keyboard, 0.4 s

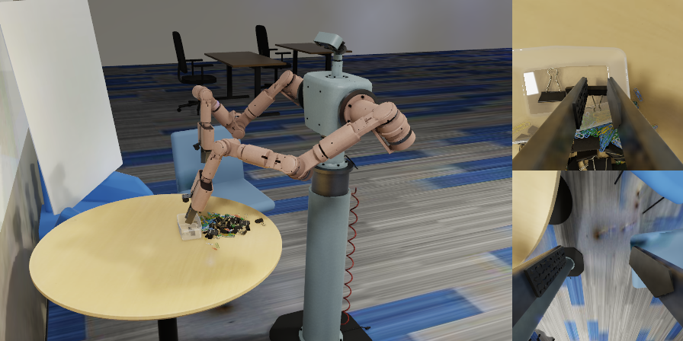R -237 746 2148, -4 100 0, -32 -1 95, 82. L -260 815 1693, -40 91 10, -15 -17 97, 24. Camera 856, 0 34 94, 100 0 0

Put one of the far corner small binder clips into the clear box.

L> a1 f2 w1 x7
